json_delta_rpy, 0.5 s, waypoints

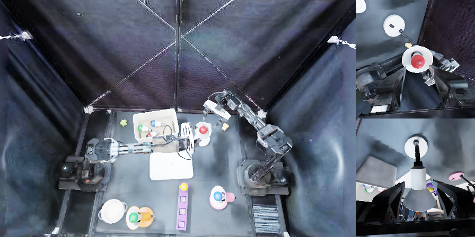R 263 -189 205, -30 25 -92, -64 -77 0, 61. L 176 -111 250, 55 -48 -69, 83 20 52, 52. Camera -219 6 1230, 44 -1 -90, 2 -100 3

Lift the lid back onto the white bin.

{"right": {"position": {"x": -70.7, "y": -83.4, "z": 48.7}, "rotation": {"roll": 6.8, "pitch": -12.5, "yaw": 22.4}, "grip": 1.00}, "left": {"position": {"x": -36.5, "y": 71.7, "z": -52.2}, "rotation": {"roll": -8.2, "pitch": 23.2, "yaw": 15.3}}}
